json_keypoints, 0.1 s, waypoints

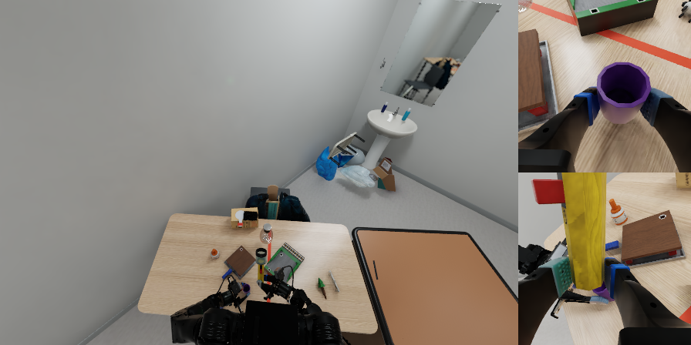R 219 27 173, 41 87 -29, 72 -50 -48, 30. L 208 99 41, 43 -75 -49, -87 -49 -2, 39. Camera -75 47 1195, 70 1 -72, 4 -100 2
{"right": {"points": [170.2, -77.1, 207.7, 201.2, 39.4, 185.5, 237.2, 14.5, 161.4]}, "left": {"points": [156.3, 189.4, 100.7, 182.8, 84.6, 40.8, 234.0, 113.4, 42.0]}}

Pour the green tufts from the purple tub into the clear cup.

{"right": {"points": [170.9, -77.1, 207.4, 212.2, 32.1, 178.2, 226.6, 22.3, 168.4]}, "left": {"points": [154.8, 187.6, 93.9, 198.8, 92.0, 35.3, 216.1, 102.0, 35.4]}}
